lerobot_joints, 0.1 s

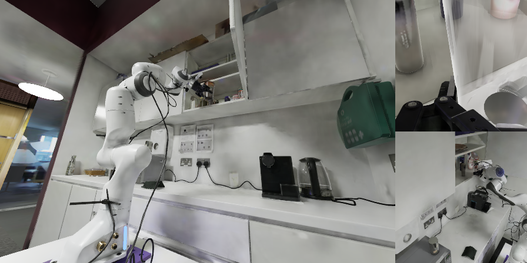R joints 8 -16 -10 -80 -37 125 -148, 555 -135 1131, 80 -49 -35, -52 -85 0, 79. Camera -363 -576 545, 83 49 26, 50 -87 4
{"j1.pos": 8.2, "j2.pos": -16.5, "j3.pos": -10.1, "j4.pos": -80.0, "j5.pos": -36.6, "j6.pos": 125.3, "j7.pos": -147.7, "grip.pos": 90}

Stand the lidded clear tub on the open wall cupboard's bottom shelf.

{"j1.pos": 7.7, "j2.pos": -8.2, "j3.pos": -14.5, "j4.pos": -71.4, "j5.pos": -33.3, "j6.pos": 127.9, "j7.pos": -150.6, "grip.pos": 45}
